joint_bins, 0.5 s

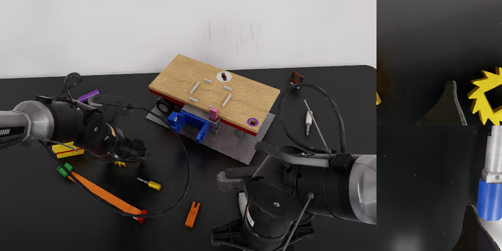R joints 53 96 -52 1 49 50, 172 -74 44, -2 0 -100, 6 -100 0, 35. L joints -22 110 -59 7 23 -11, 379 173 13, 34 -8 -94, -23 -97 0, 64. Camera 14 19 567, 62 2 -78, -1 -100 -3

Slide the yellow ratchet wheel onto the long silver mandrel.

128 128 128 128 128 128 91 128 128 128 128 128 128 0
